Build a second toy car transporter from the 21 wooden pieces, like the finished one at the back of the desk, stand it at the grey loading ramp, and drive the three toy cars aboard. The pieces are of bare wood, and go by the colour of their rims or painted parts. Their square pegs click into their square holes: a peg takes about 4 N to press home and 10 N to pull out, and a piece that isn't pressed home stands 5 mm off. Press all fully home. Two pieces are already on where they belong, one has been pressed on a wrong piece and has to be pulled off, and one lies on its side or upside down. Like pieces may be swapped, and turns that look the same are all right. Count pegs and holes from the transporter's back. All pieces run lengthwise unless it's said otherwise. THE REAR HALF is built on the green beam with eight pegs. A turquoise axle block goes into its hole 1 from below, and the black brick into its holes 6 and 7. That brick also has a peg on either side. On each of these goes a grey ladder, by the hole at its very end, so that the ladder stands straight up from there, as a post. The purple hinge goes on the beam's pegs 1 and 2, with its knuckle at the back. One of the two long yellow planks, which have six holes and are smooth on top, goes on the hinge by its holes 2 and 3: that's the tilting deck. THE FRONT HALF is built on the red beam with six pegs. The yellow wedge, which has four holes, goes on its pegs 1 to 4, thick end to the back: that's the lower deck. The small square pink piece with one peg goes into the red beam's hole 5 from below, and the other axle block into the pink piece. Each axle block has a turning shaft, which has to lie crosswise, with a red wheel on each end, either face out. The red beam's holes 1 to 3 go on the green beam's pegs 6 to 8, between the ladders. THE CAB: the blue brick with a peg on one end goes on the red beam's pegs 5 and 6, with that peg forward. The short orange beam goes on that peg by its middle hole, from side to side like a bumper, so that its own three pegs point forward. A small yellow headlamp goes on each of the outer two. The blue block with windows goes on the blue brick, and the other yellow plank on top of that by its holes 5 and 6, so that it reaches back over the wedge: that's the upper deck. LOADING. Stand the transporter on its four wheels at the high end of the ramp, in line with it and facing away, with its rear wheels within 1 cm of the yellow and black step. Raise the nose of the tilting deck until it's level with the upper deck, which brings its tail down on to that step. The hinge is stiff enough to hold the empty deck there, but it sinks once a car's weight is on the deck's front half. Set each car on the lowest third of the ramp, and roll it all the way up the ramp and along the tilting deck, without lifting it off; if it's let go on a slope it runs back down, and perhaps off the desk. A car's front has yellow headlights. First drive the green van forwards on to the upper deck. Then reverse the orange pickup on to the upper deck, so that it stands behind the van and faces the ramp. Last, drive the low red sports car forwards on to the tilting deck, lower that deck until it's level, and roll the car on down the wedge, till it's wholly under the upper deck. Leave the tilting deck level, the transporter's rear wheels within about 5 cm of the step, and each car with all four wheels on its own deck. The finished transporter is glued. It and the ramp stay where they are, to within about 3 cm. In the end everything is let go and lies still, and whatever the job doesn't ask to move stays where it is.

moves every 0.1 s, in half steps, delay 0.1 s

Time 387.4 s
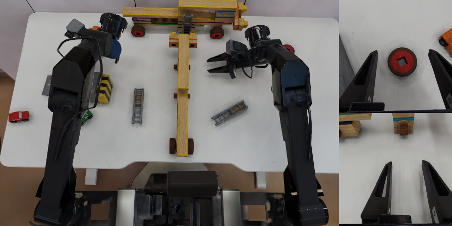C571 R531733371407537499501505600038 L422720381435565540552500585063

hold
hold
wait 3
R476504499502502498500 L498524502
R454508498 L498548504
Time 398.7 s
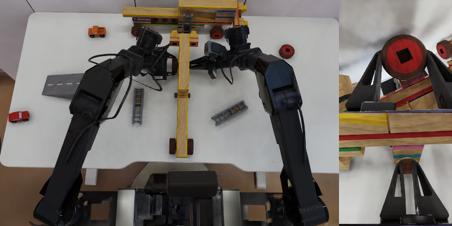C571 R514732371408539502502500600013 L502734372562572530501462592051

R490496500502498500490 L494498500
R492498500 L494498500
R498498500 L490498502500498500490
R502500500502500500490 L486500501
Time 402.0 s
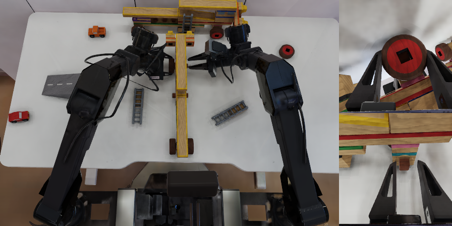C571 R514730372407537503502496600028 L499735372562573529500462593051

R488514489 L518492497502504496490
R488514489 L518494495502504496490
R490510492 L518494497
R518498493498500498509 L514494497
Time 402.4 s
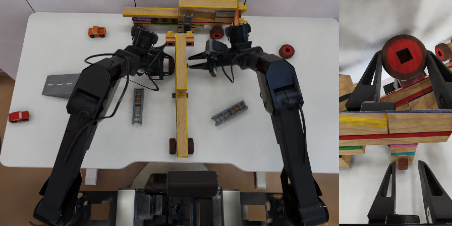C571 R514729372407537503502497600029 L499735372562573530500462593051

R550486494498500498509 L512494499
R548484500498502498506 L510494498
R559480515496516494512 L508496498
R565482517495524488511 L504496500
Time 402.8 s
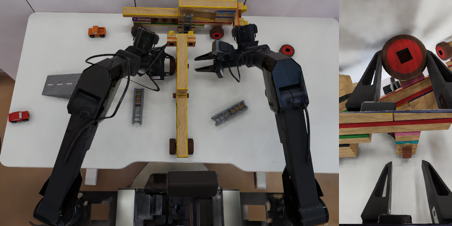C571 R520729371408539503503499600040 L500735372562572529500462592051

R558484511494522490506 L502496500
R565484517496526490510 L500496500
R571490517495530486510 L500496500
R552492510496522490506 L500496502
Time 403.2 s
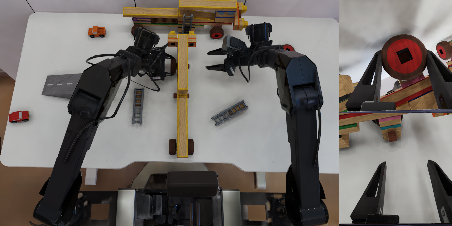C571 R531727374413547516519502598054 L501735372563572529501462592051

R555486512496524492510
R565490515493530488510
R577488517493536488515
R581484522497538488510
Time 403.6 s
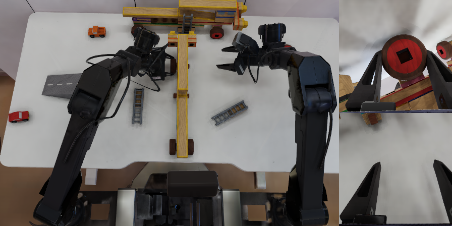C571 R542726376421554529538505593068 L501735372563572529501462592051

R579486518496538490505
R577486515494538492500
R577488515496538492500
R577486517496538492500
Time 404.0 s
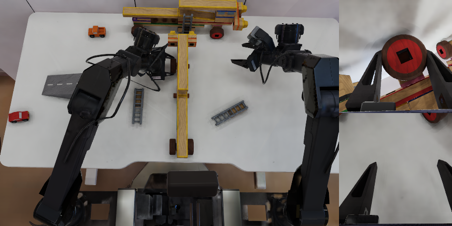C571 R557724380435561546561505579075 L501734372563572529501462592051

R575486515496540494500
R577486517498540494500
R575488515500538494500
R575488515500540496500
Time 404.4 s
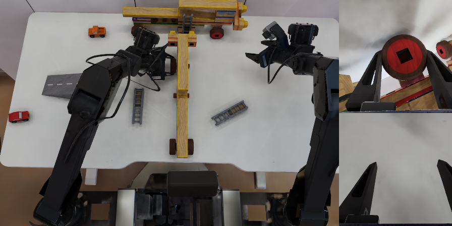C571 R571722383453565559580504560075 L501734372563572529501462592051

R573488513500540496500
R573488513500538496500
R573486515502538498500
R571488515502538498500
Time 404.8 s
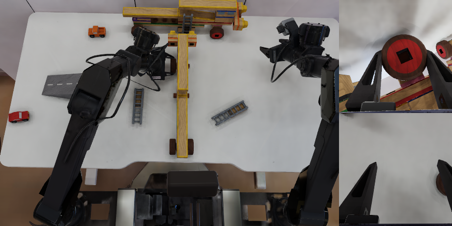C571 R585720387472566569593502536075 L501734372563572529501462592051

R548492508502524498500
R538492506502520500500
R538492508502522500500
R540492508504520498500
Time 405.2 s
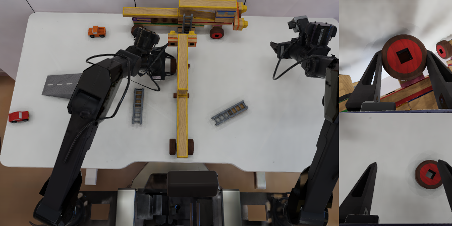C571 R594719388486566574598501518075 L501734372563572529501462592051

R534494506504516498500
R522496503502510500500
R518502501500508500500
R518506503500510500500
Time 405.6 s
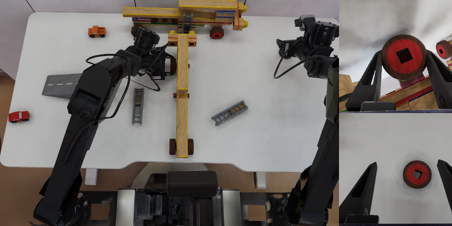C571 R599718389493565576600501509075 L501734372563572529501462592051

R520508503500510500500
R518510503500508500500
R520512503500508500500
R520512503502508500500
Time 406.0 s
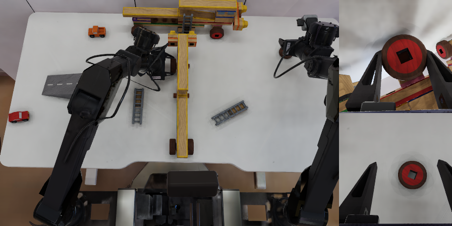C571 R601719390496564576600501504075 L501734372563572529501462592051

R514508501500506500500
R508506498
R504502498
R504502498
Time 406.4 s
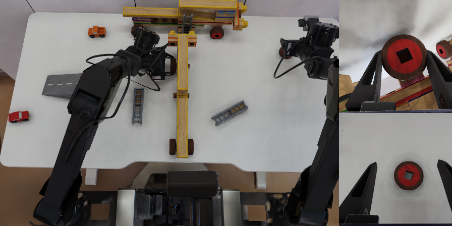C571 R603720390498564577600501501075 L501734372563572529501462592051

R504502500
R504502500
R504502500
R504502500
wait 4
R502526498
R502548498500496500500
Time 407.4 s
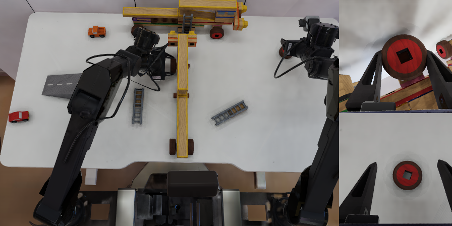C571 R603720391499564577600501501075 L501734372563572529501462592051

R502548496
R502546494
R500536498
R498532498
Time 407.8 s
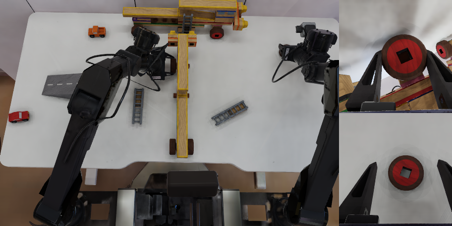C571 R604728390499564577600501501075 L501734372563572529501462592051

R498534496
R498528496
R498520498
R498516500
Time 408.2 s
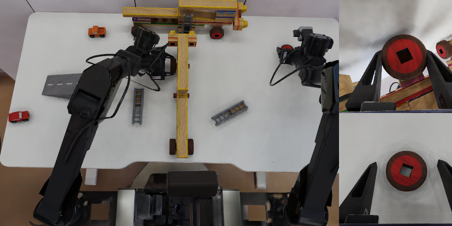C571 R604734390499564577600501501075 L501734372563572529501462592051

R498516500
R498514498
R498514498
R498512498
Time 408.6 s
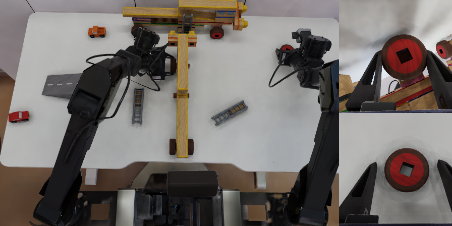C571 R604736390499564577600501501075 L501734372563572529501462592051

R498508500500498500460
R498504498500498500460
R498500500500498500460
R498500500500498500460
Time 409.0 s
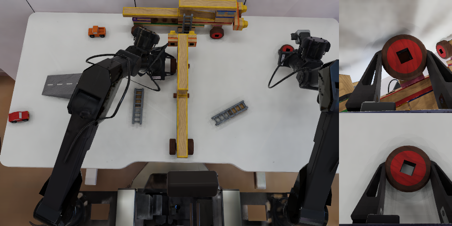C571 R604738390498564576600500502051 L501734372563572529501462592051

R498498500500498500460
R498500500500498500460
hold
hold
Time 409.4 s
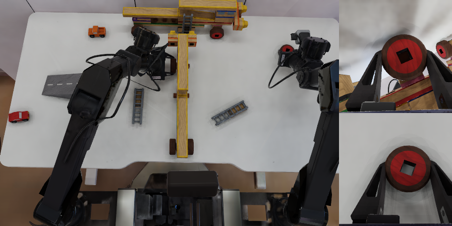C571 R604738390498564576600500502051 L501734372563572529501462592051

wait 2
R496470498500500504490 L496500500
R490442498500502506490 L492500500
R470442495497506520490 L496500498
R452448498499510530490 L502502498
R438474491494510534490 L504502500
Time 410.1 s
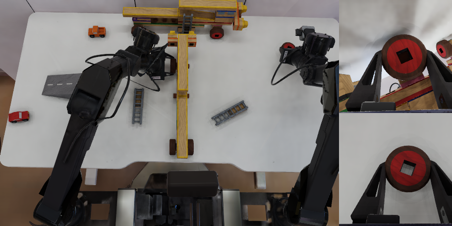C571 R602731389494566575599511498051 L501734371563572529501462592051

R434486489490508534490 L506502500
R435490487488508534490 L506502500
R436486489490510534490 L504506500
R436486491491510532490 L504508498
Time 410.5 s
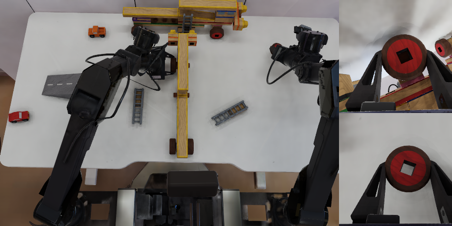C571 R591729386484569571593535488051 L501733372563572530500461592051

R436488489489510532490 L502508498
R437492487487510531490 L502508498
R436492489487510531490 L502506498
R436492489485510531490 L502506498
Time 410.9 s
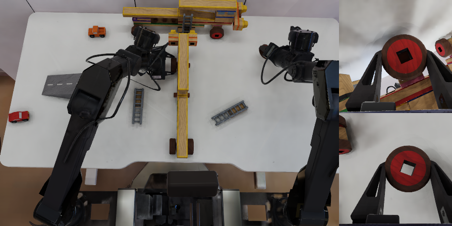C571 R580728384474570566581553475051 L501733372563572530500461592051

R436492489485510529490 L502506498
R436492489483510529490 L502504500
R436492489483510529490
R438494489483512527490
